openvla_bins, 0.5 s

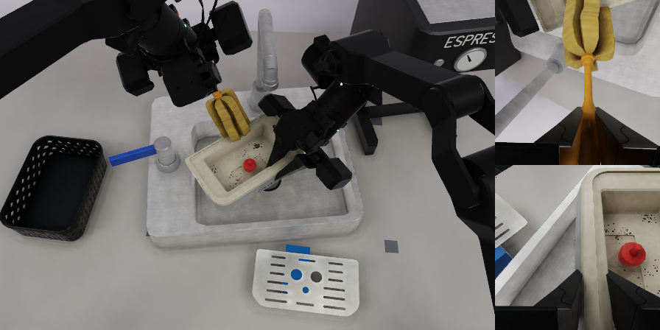R 49 8 704, -60 67 45, -57 -74 35, 21. L -71 -152 638, 26 8 96, -92 34 22, 12. Camera 710, 0 -52 -85

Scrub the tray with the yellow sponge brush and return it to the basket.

128 128 128 128 128 128 0 155 110 137 128 128 128 0
